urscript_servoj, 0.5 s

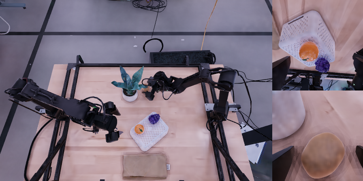R joints -25 113 47 22 0 -1, 191 -51 23, 31 67 -68, 91 -41 0, 78. L joints -19 89 74 -47 -15 153, -84 89 194, 10 -52 -85, 98 19 0, 79. Camera -257 4 932, 42 1 -91, 1 -100 -1
servoj([-0.4434, 1.9665, 0.8119, 0.3895, -0.0081, -0.0156]) # right
rq_move(6) # right
servoj([-0.3268, 1.5519, 1.2843, -0.8254, -0.2634, 2.6724]) # left
rq_move(4) # left

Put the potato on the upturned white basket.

servoj([-0.4413, 1.9931, 0.8220, 0.4064, -0.0078, -0.0154]) # right
rq_move(78) # right
rq_move(0) # left
